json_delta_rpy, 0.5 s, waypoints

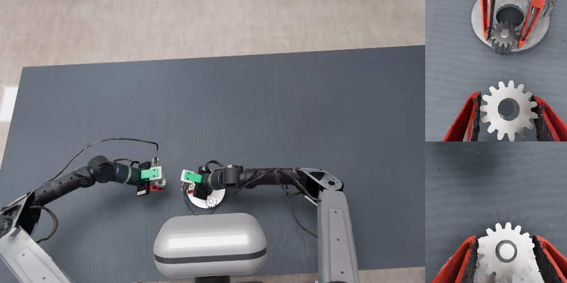R 402 59 29, 17 62 -77, 97 -25 1, 42. L 405 164 83, -2 -64 -77, -100 3 0, 42. Camera 75 -12 1193, 39 -1 -92, -7 -100 -2

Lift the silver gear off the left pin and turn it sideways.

{"right": {"position": {"x": 0.0, "y": -1.6, "z": 3.7}, "rotation": {"roll": 0.2, "pitch": -0.1, "yaw": -0.1}, "grip": 0.27}, "left": {"rotation": {"roll": 0.0, "pitch": -0.1, "yaw": 0.0}, "grip": 0.27}}
